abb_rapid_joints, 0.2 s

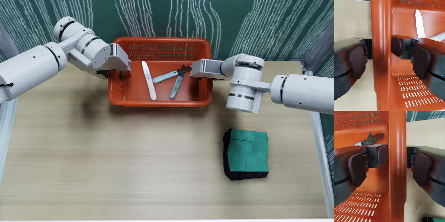R joints 20 86 -37 -81 -88 -43 -97, 694 -171 93, 42 15 -89, -6 -98 -20, 16. L joints -30 93 52 -63 -144 50 -40, 696 126 91, 25 -16 -96, -5 -99 15, 15. Camera 64 -37 1216, 40 0 -92, -1 -100 0
T_ROB_R: MoveAbsJ [19.6,85.7,-37.0,-80.9,-87.8,-43.3,-97.0], vmax, fine, tool0;
T_ROB_R: g_MoveTo 15.5;
T_ROB_L: MoveAbsJ [-30.0,93.2,51.5,-63.0,-143.7,49.8,-40.2], vmax, fine, tool0;
T_ROB_L: g_MoveTo 15.2;

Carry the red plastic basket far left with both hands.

T_ROB_R: MoveAbsJ [19.5,86.2,-36.4,-80.8,-87.6,-43.1,-97.4], vmax, fine, tool0;
T_ROB_R: g_MoveTo 15.2;
T_ROB_L: MoveAbsJ [-31.8,92.4,52.4,-66.0,-143.4,49.0,-41.3], vmax, fine, tool0;
T_ROB_L: g_MoveTo 14.6;
